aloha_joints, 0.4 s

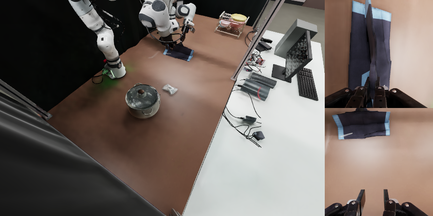R joints 40 -18 -24 -137 21 127 -88, 440 -315 305, 0 42 -91, 100 2 1, 35. L joints -35 10 -14 -141 -84 160 26, 348 116 101, 2 -57 -82, 9 -82 57, 11. Camera 872 -1143 881, -28 47 -83, 86 52 0
[-0.604, 0.172, -0.245, -2.458, -1.469, 2.796, 0.454, 0.13, 0.707, -0.311, -0.424, -2.395, 0.367, 2.212, -1.528, 0.39]

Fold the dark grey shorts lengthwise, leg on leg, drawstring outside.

[-0.451, 0.290, -0.185, -2.516, -1.986, 2.438, 1.196, 0.00, 0.707, -0.311, -0.424, -2.395, 0.367, 2.212, -1.528, 0.39]
